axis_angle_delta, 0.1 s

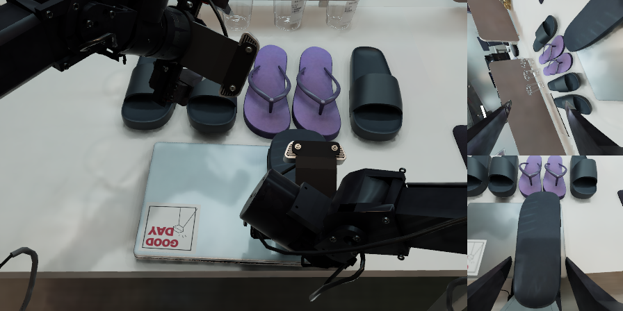R 227 -95 107, 67 -4 -74, -6 -100 1, 87. L 376 34 281, 62 -47 -63, -50 39 -78, 87. Camera -119 12 674, 62 -1 -79, 0 -100 1

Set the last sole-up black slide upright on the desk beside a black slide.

right position: 0.9 0.1 -2.3; rotation: 0.25 -0.94 -0.22 1.2; gripper: 8.8
left position: 0.0 0.0 0.0; rotation: 0.03 -0.48 -0.87 0.1; gripper: 8.8
